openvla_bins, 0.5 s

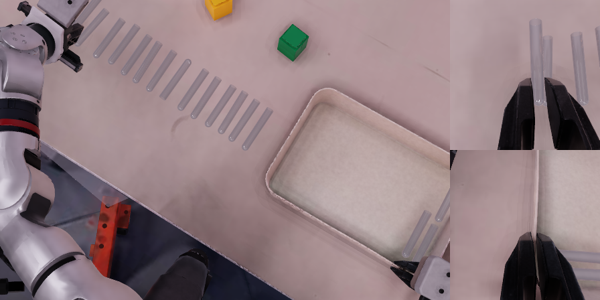R 233 158 868, -64 -24 73, 45 -88 10, 4. L -221 -183 961, 26 -38 89, 81 58 2, 11. Camera 922, 0 -26 -97

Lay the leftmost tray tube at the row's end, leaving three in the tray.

128 128 128 128 128 128 0 123 130 127 128 128 128 0
